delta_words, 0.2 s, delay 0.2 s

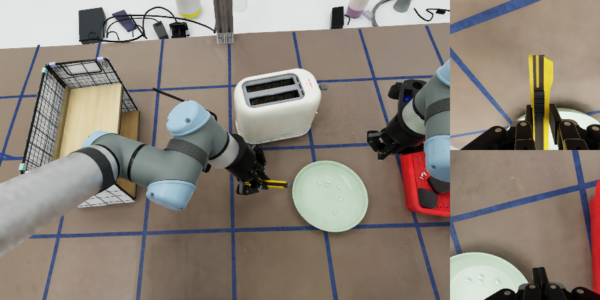R 351 681 300, 0 100 0, 98 0 -20, 3. L 58 714 244, 48 87 -15, 30 0 95, 20. Camera 799, -5 90 43, 100 6 0

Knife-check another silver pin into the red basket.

R right 150 down 4 near 19 cw 8 close 3 L right 0 close 20
